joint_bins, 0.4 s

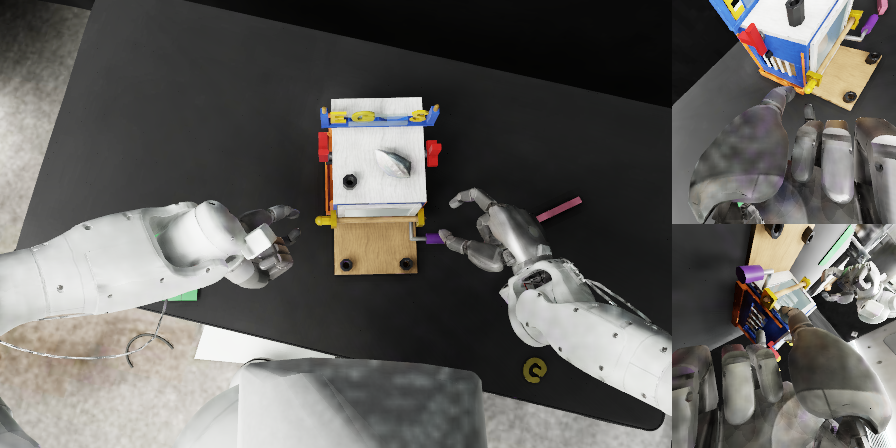R joints 100 -44 -57 93 -44 -44 11, 430 -105 108, 8 72 -69, -99 14 3, 40, tips -49 -71 199, -46 -120 200, -24 -78 96, -5 -82 91, 16 -87 80. L joints 63 -59 -4 106 75 -40 -1, 364 146 108, 64 -64 -41, -64 -16 -75, 27, tips -45 77 196, -44 112 196, -25 77 99, -5 79 94, 14 83 85. Camera 245 48 1012, 15 4 -99, 24 -97 0

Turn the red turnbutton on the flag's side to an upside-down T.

128 128 128 128 128 128 128 116 128 128 128 128 128 128 128 128 128 128 128 128 128 128 128 133 135 125 105 100 160 117 82 128 128 128 128 128 128 128 128 128 128 128 128 128 128 128
